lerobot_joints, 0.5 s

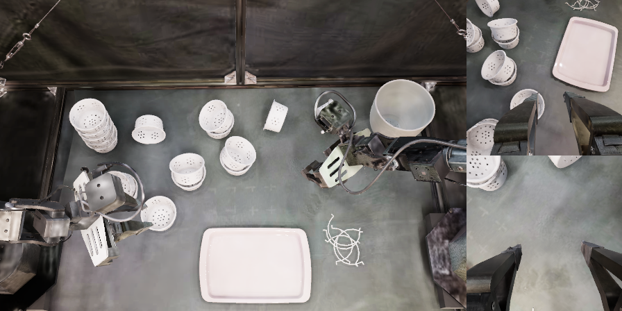R joints -33 -2 50 12 9 8, 199 -157 57, 27 47 -84, 66 -73 -20, 65. L joints 0 -37 60 36 25 -49, 52 176 173, 22 -71 -67, -94 -34 5, 29. Camera -172 11 955, 40 1 -92, 0 -100 -1
{"right_j1.pos": -32.9, "right_j2.pos": -1.8, "right_j3.pos": 50.0, "right_j4.pos": 12.1, "right_j5.pos": 8.7, "right_j6.pos": 7.6, "right_grip.pos": 100, "left_j1.pos": -0.1, "left_j2.pos": -37.2, "left_j3.pos": 59.6, "left_j4.pos": 35.5, "left_j5.pos": 24.6, "left_j6.pos": -49.0, "left_grip.pos": 44}

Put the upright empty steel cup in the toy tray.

{"right_j1.pos": -32.9, "right_j2.pos": -1.8, "right_j3.pos": 50.0, "right_j4.pos": 12.1, "right_j5.pos": 8.7, "right_j6.pos": 7.6, "right_grip.pos": 100, "left_j1.pos": 0.6, "left_j2.pos": -21.0, "left_j3.pos": 50.0, "left_j4.pos": 26.4, "left_j5.pos": 37.0, "left_j6.pos": -45.8, "left_grip.pos": 43}
